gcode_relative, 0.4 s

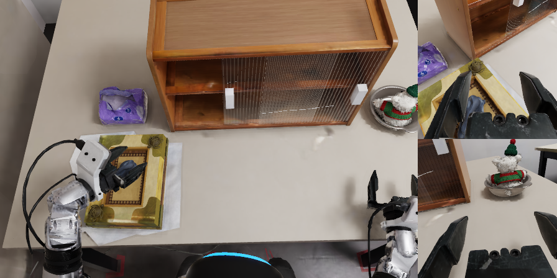R 331 -337 61, 100 -4 -5, -4 -100 -2, 81. L 286 239 170, 76 -51 -40, -55 -83 0, 56. Camera 2 5 860, 44 10 -89, 11 -99 -6

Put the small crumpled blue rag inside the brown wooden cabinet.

T1 G91 G1 X0.0 Y0.0 Z0.0 A0.0 B0.0 C0.0 S81.2
T2 G91 G1 X-16.6 Y35.7 Z-13.9 A1.5 B3.3 C-4.4 S64.8
